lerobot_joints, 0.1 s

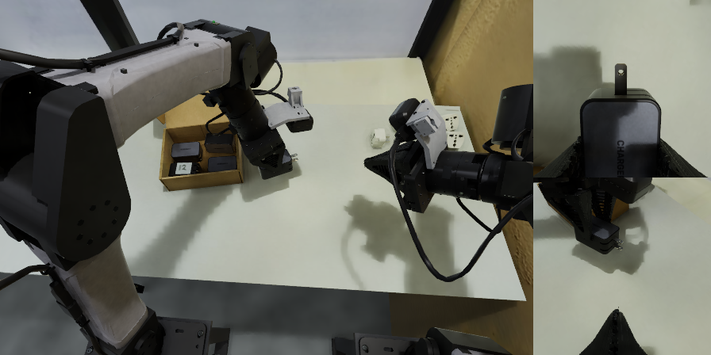R joints -6 66 46 -39 -49 -45, 273 -130 182, 43 71 -56, 82 -56 -8, 0. L joints -22 113 91 -66 22 43, 328 31 96, -12 -34 -93, -90 -37 25, 40. Camera 38 -1 567, 47 8 -88, 7 -100 -5
{"right_j1.pos": -6.0, "right_j2.pos": 65.7, "right_j3.pos": 46.2, "right_j4.pos": -38.8, "right_j5.pos": -48.6, "right_j6.pos": -44.8, "right_grip.pos": 0, "left_j1.pos": -22.1, "left_j2.pos": 113.4, "left_j3.pos": 90.5, "left_j4.pos": -65.6, "left_j5.pos": 21.6, "left_j6.pos": 43.0, "left_grip.pos": 42}

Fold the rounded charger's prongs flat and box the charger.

{"right_j1.pos": 4.8, "right_j2.pos": 76.0, "right_j3.pos": 38.9, "right_j4.pos": -9.0, "right_j5.pos": -57.9, "right_j6.pos": -40.4, "right_grip.pos": 0, "left_j1.pos": -17.1, "left_j2.pos": 108.8, "left_j3.pos": 86.0, "left_j4.pos": -66.4, "left_j5.pos": 34.0, "left_j6.pos": 77.6, "left_grip.pos": 29}
